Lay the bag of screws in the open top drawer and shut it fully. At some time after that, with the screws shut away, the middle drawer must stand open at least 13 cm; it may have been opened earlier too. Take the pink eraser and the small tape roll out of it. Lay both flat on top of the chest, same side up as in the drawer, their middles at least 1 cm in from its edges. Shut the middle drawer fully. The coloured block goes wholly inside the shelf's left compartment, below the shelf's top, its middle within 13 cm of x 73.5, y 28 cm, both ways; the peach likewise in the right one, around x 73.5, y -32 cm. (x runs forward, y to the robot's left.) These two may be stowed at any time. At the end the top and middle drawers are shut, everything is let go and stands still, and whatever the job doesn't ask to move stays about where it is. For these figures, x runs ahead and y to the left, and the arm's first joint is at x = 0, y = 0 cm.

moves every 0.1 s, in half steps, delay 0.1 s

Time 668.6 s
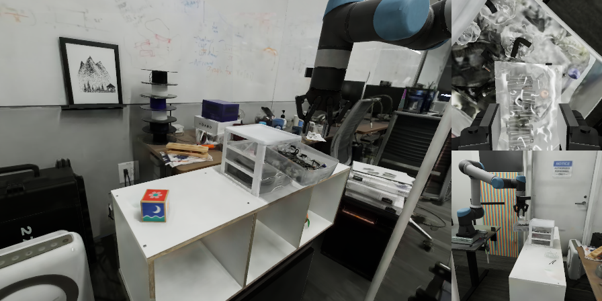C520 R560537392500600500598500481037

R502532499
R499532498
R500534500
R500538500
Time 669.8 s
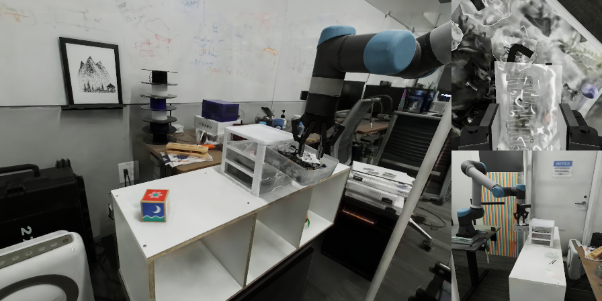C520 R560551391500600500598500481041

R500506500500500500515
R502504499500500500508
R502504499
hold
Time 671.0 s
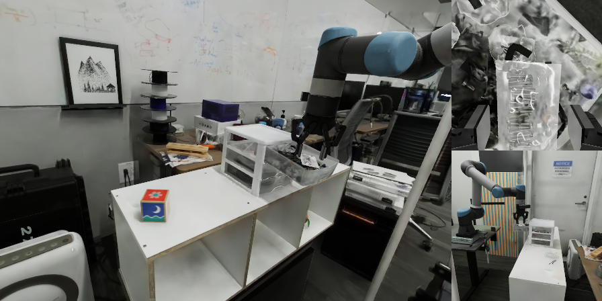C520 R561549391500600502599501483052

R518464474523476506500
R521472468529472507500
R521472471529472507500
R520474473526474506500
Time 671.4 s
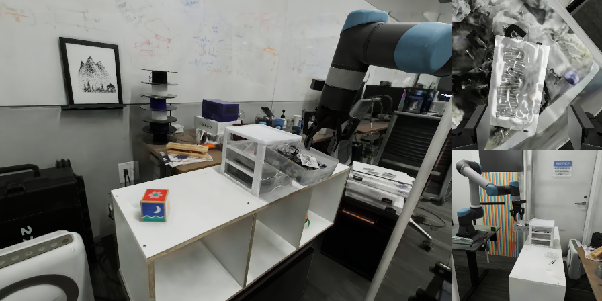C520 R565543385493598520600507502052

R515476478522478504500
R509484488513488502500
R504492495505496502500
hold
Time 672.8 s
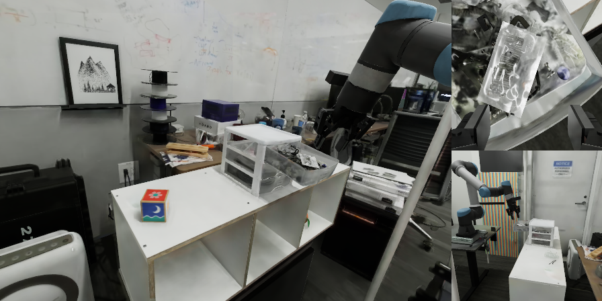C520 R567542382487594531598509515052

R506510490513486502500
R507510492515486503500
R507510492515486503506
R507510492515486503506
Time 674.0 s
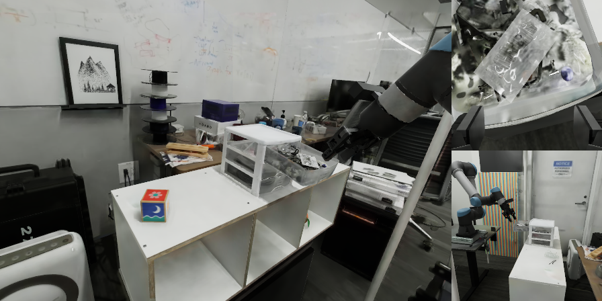C520 R570546377471582549590507543059

R506510490515486503506
R506512490513486502506
R506514490513486502507
R506514490513486502500
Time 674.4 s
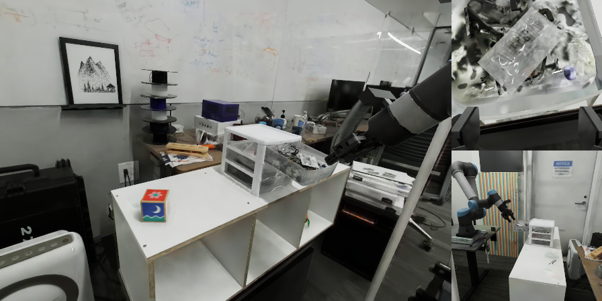C520 R571548376465577553586504551065

R506518490515486503500
R506520490514486504500
R504528491511488503500
R503530494507492501500
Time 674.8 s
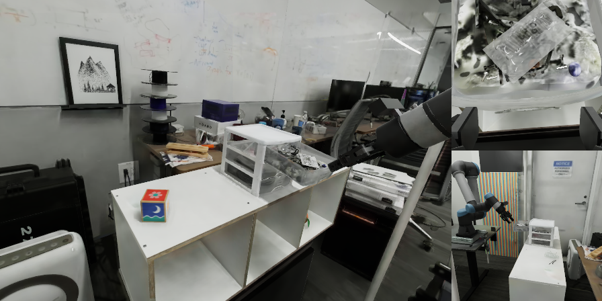C520 R572551374458571556581501559067

R503534494507494501500
R499530503
R491528509
R486528517
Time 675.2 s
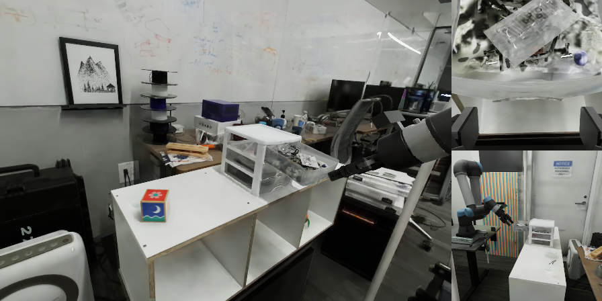C520 R572556374456569558579500561067

R491520512
R490510515
R485500519
R479500525
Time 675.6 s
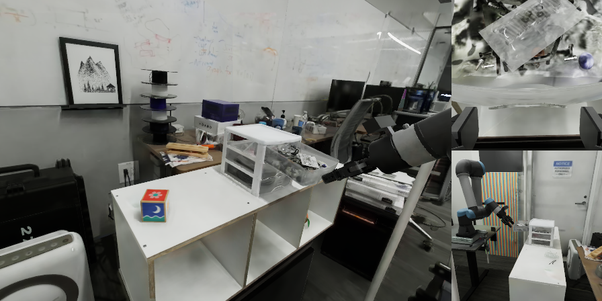C520 R570558377456569558579500561067

R482500521
R482500521
R483500523
R480502527
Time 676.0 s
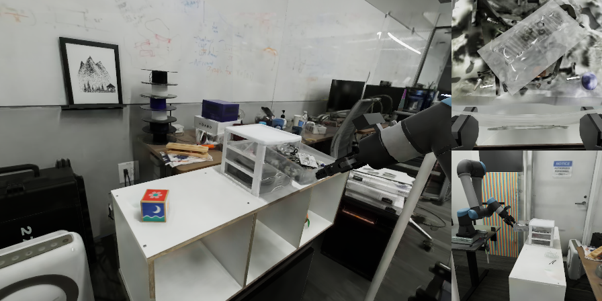C520 R566558381456569558579500561067

R483502523
R482502521
R482500521
R479502525
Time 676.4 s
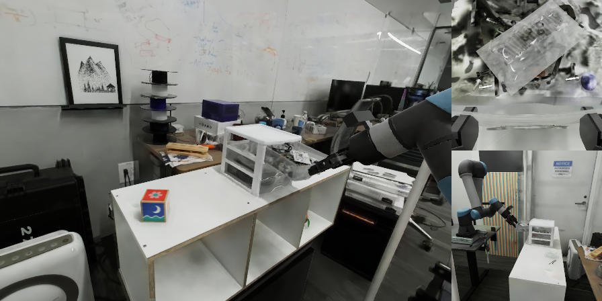C520 R563558386456569558579500561067

R482502521
R482502521
R481500524
R480502527
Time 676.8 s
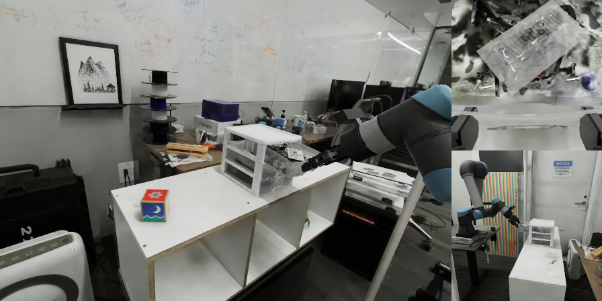C520 R560557390456569558579500561067

R482502521
R482502521
R480502522
R479502525
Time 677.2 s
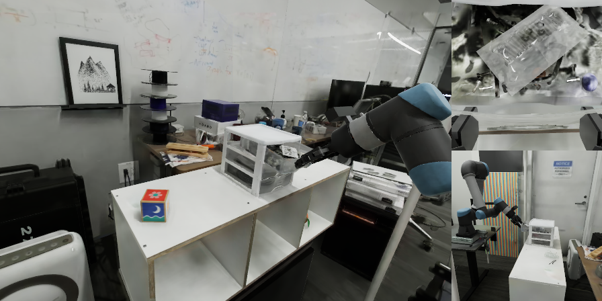C520 R557557394456569558579500561067

R484502520
R482502521
R481502524
R477502526
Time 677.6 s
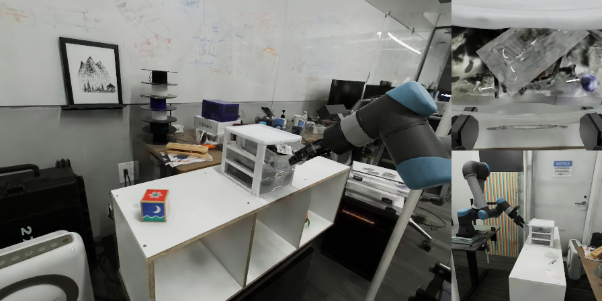C520 R554557398456569558579500561067

R484502520
R484502520
R482502521
R480502522
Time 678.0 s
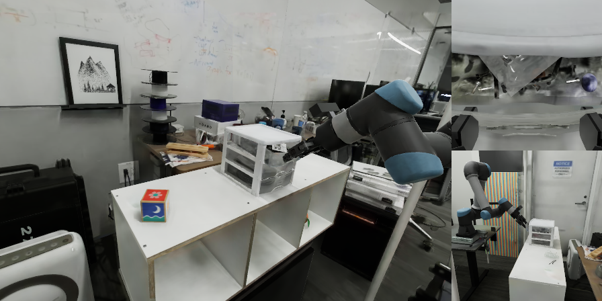C520 R550557403456569558579500561067

R487502514
R491504512
R491504509
R491504512
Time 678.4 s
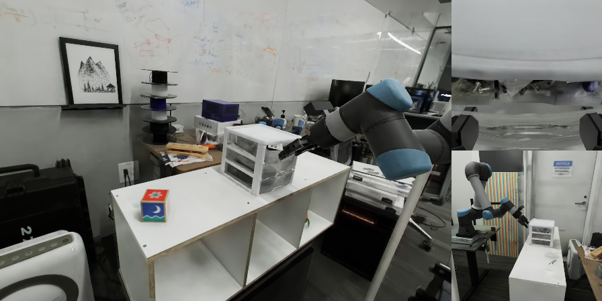C520 R549557405456569558579500561067

R491502509
R492502506
R496502502
R506496490
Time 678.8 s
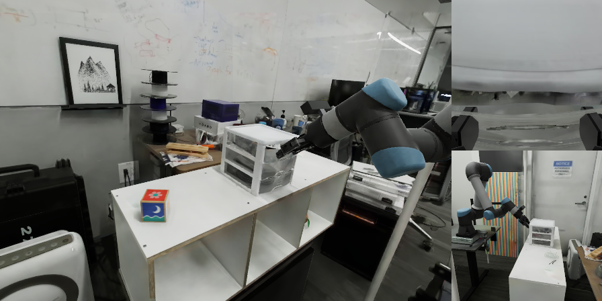C520 R548556406456569558580500561067

R515488478
R520480469
R522478470
R515486481
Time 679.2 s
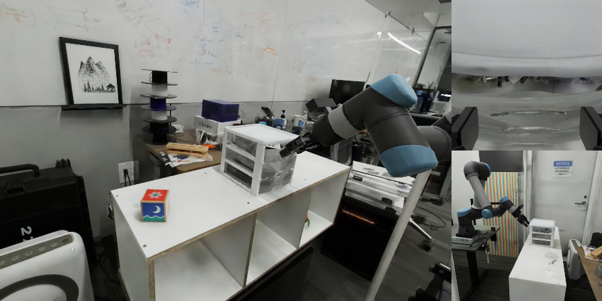C520 R551553402456569558580500561067

R507496492
hold
hold
R499514498
R501526497
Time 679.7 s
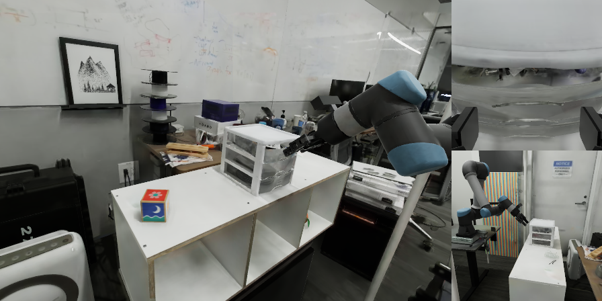C520 R551553401456569558580500561067

R501536497
R502526499
R500526500
R500528500
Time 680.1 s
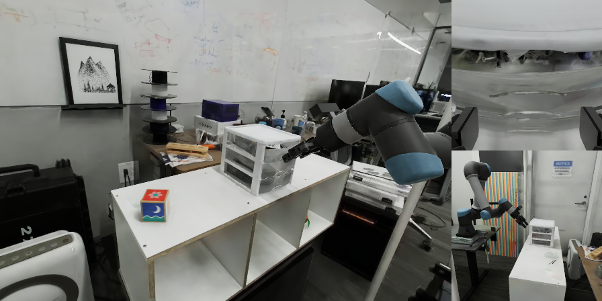C520 R552557401456569558580500561067

R499538498
R501528497
R501528497
R502528499
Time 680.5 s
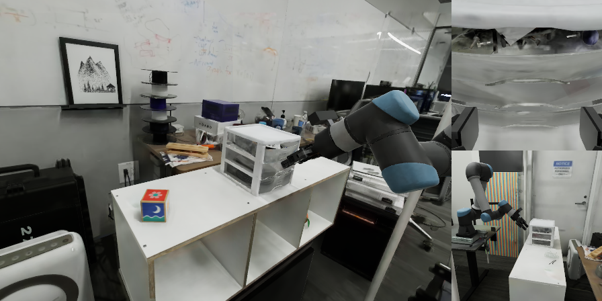C520 R552563401456569558579500561067

R500536500
R501528497
R498528501
R497530504
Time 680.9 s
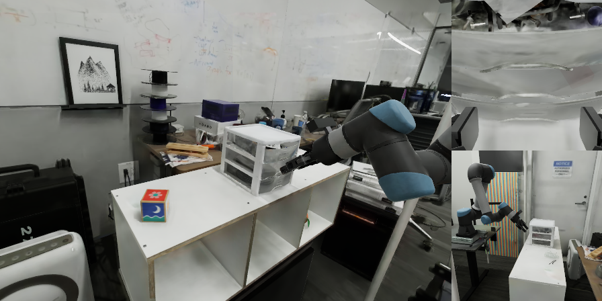C520 R552567401456569558579500561067

R494536506
R496524502
R490514510
R485508519
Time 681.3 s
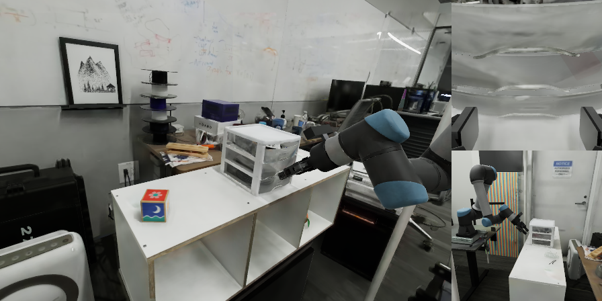C520 R551571402456569557579500561067

R482510521
R486508517
R489504513
R493502508499500498460
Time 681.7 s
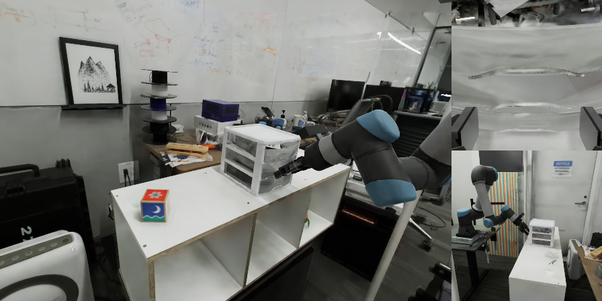C520 R548572406456569558579500561065

R496504502497500499460
R499504498498500501460
R498502501500500500460
R500498500500500500460
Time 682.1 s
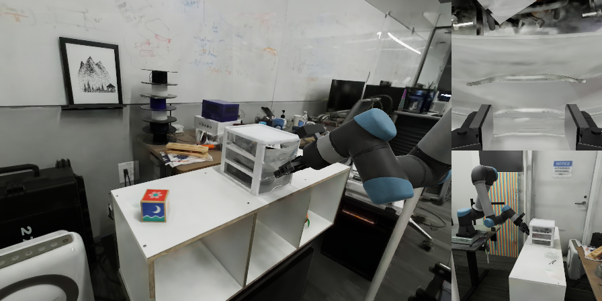C520 R548572406457570557579500561047

R500498500500500500460
R499498498500500500460
hold
hold
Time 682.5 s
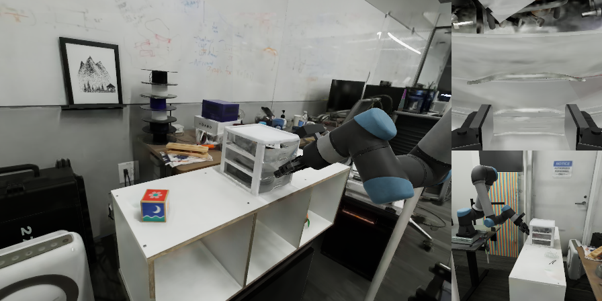C520 R548572405457570557580500561047

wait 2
R504498495
R509498491
R513498482
R517498477
R517498477
R520498478
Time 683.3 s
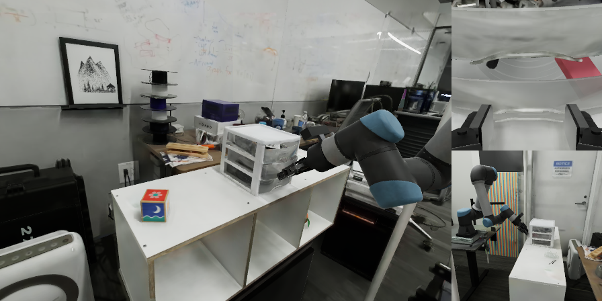C520 R551572402457570557580500561047

R519498476
R522498473
R516498480
R516498480
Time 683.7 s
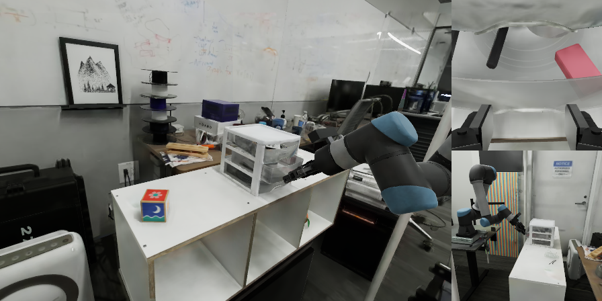C520 R554572398457570557580500561047

R518498479
R521498475
R517498482
R516498480
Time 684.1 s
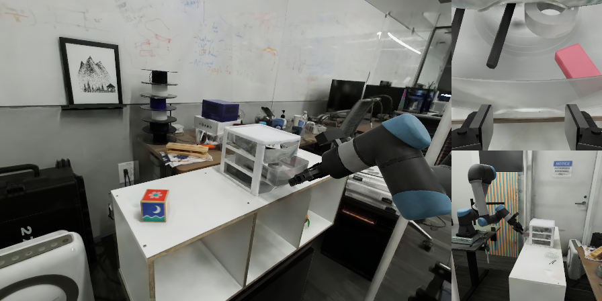C520 R557572394456570557579500561047

R518498479
R520498473
R516498480
R516498480
